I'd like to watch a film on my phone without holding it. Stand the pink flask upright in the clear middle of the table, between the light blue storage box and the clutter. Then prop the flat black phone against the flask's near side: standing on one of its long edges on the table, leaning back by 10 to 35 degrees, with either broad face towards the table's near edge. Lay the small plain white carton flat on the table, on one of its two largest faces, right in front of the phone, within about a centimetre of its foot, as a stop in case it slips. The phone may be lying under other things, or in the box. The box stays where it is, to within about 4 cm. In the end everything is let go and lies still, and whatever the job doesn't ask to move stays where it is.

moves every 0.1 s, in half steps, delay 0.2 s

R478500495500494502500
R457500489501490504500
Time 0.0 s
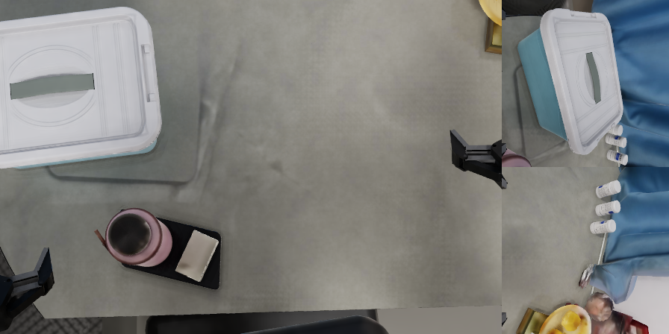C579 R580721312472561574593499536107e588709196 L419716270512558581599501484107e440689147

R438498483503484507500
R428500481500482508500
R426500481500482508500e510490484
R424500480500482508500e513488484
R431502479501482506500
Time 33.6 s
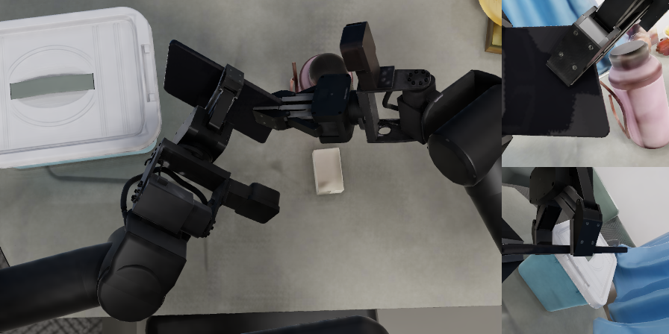C579 R502718312407536507523544587008e597705241 L489717322523545587454583469093e404693236

L500500500500500500514
L500500500500500500514
L500500500500500500512
hold
hold
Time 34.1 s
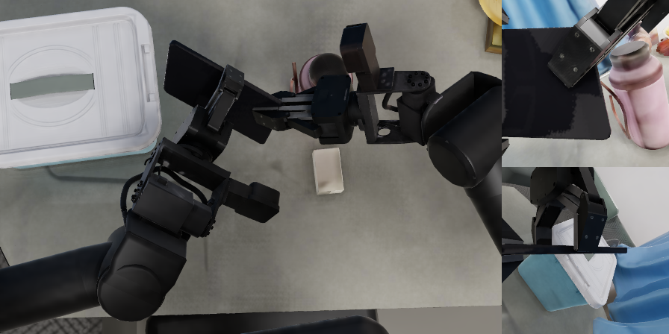C579 R502718312407536507523544587008e597705240 L489717322523544587454583469104e404693236

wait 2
R522504501501492494492 L494492478
R545508499502486490492 L490482459
R566512508507484485492 L476482448500504502500
R571514505508482483492 L468484448500508502500
R573520505506482483492 L456490458501512504500
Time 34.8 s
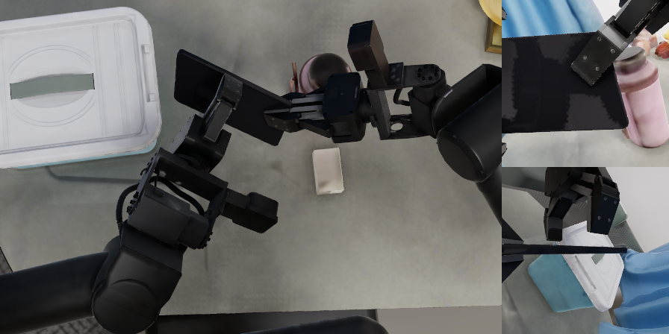C579 R507719311408540501519541589008e602702242 L488714318523544587453583470106e401691233

R571522503506480483492 L450498467501516506500
R571528503506480483492 L442502474502518509500
R569532504508480481492 L441498478502518509500
R565540503508480481492 L441498479502518509500
R561544502506480483492 L441496481504520509500
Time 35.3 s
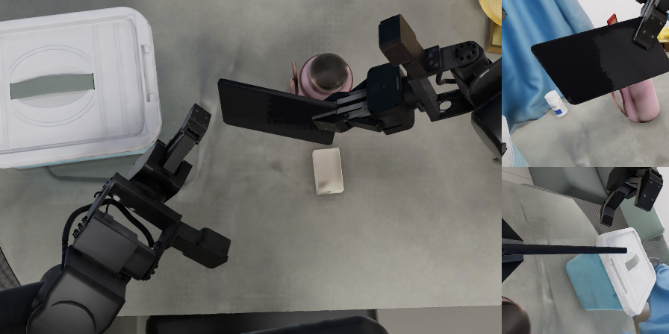C579 R527725311417554486506533594008e613691247 L476712307535544583446582480106e386675220

R557550502506482483492 L439498481502520509500
R552552505505482485492 L438498483502516509500
R530532502502490490492e495502505 L459500491503508507500
R521530508501494494492 L465502493501508504500
R516532510501494496492 L468500489502512502500
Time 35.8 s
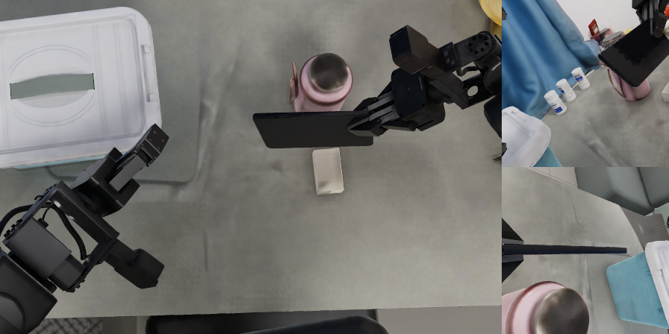C579 R539736311428565477495528596008e616686249 L464711303545544578439579491106e378657209

R520538510501496494492 L460500494503508507500
R513524507 L473500494501506504500
R507518508 L478500495502506502500
R504518509 L478500495501504504500
R502518509 L478502495499504504500
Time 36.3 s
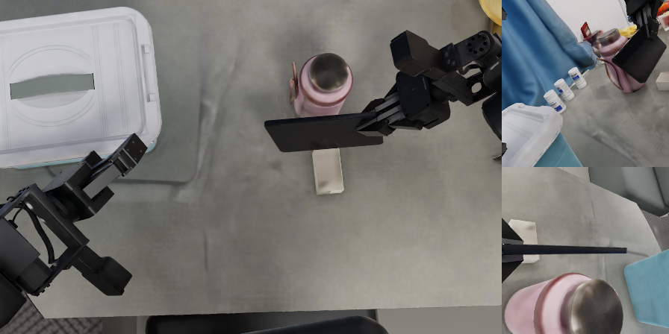C579 R543743313431568475492527596008e614688250 L458711300551543574437578498106e377649204

R503514507 L484500497
R503510505 L484500499500502502500
R503508505 L488500498
R503508507 L486500499502502502500
R503508507500498500492 L488500498
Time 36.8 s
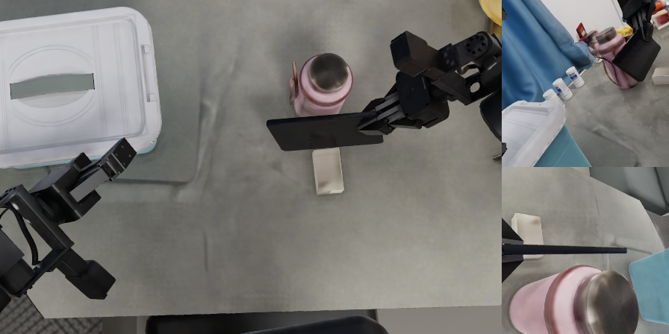C579 R544747314431568475492527596008e613689251 L455711299552544573436577499106e376646202

R501508506 L488502498500502502500
R499504504 L492502498
L494500501
hold
hold
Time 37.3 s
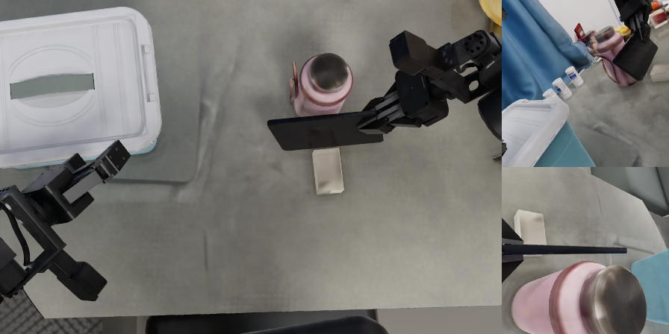C579 R544748314432568474491527596008e612689252 L453711299553544572435576501106e376645201

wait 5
R501516506
R500532512498500500492
R500540508492500498492
R499538504490500498492
R499530504494500499492
R500520502496500499492
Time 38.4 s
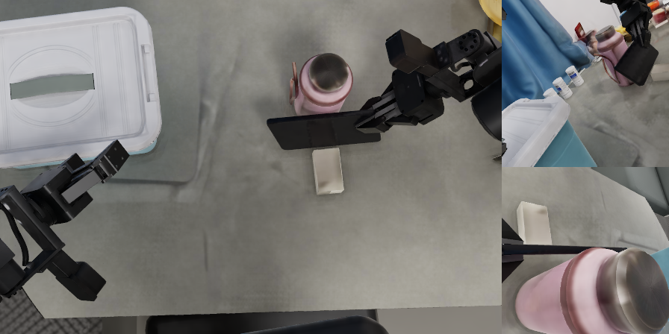C579 R544755316432568472491531595008e608691254 L453711299553545572435576501106e376645201

R500514500
R500512500496500499492
R500508500498500500526
R500502500500500500526
R500500498500500500521
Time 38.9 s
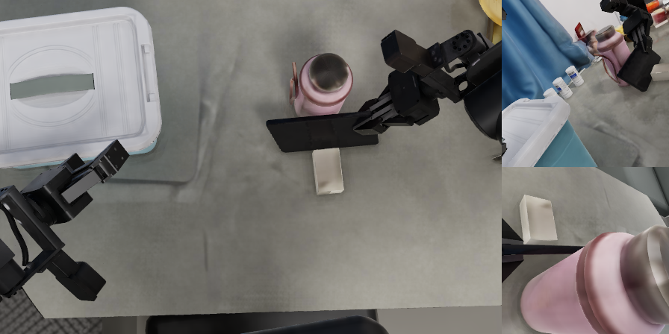C579 R544758317432567470491533594010e605693256 L453711299553545572435576501106e376645201

R500502498500500500506
R502502500
hold
hold
R521482508
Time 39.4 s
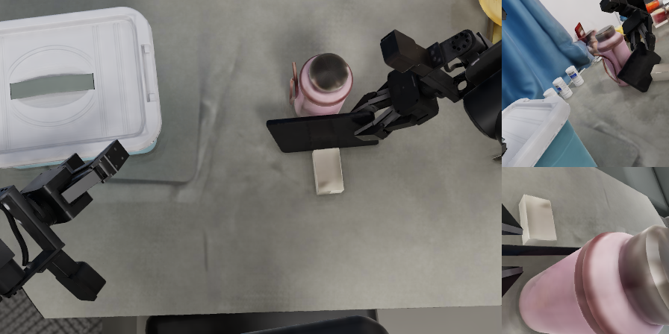C579 R544758317432567470491533594033e605692256 L453711299553545572435576501106e376645201

R541462517
R562440525
R568430526
R561432519
R553438509
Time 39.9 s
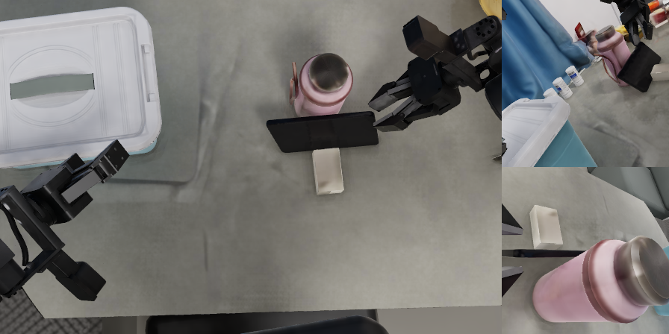C579 R552750319432566469491534594033e608689256 L453711299553545572435576501106e376645201

R530464502
R512488502
hold
hold
hold
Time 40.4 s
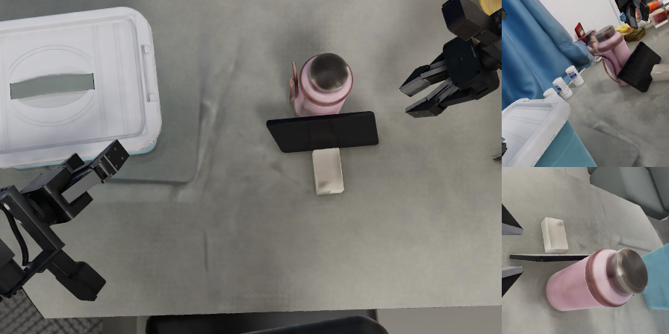C579 R561740321432567470491533594033e614684256 L453711299553545572435576501106e376645201

hold
hold
hold
hold
hold
